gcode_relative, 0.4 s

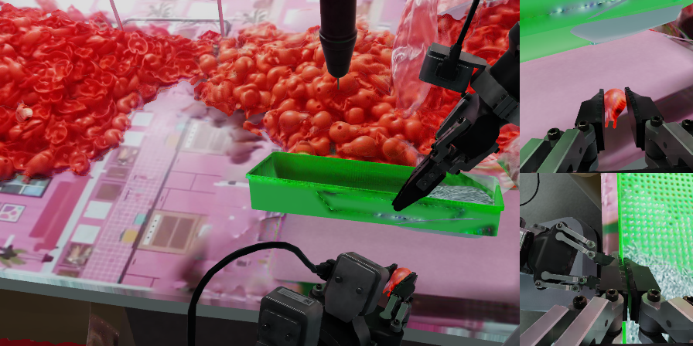R 503 -167 99, -33 58 -75, 92 2 -39, 5. L 482 -171 15, 87 -31 -37, -33 -94 0, 17. Camera -83 -221 708, 68 22 -70, 24 -97 -7

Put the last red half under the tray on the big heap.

T1 G91 G1 X0.0 Y0.0 Z0.0 A0.0 B0.0 C0.0 S0.0
T2 G91 G1 X-21.3 Y36.1 Z10.5 A0.0 B0.4 C-4.6 S0.0
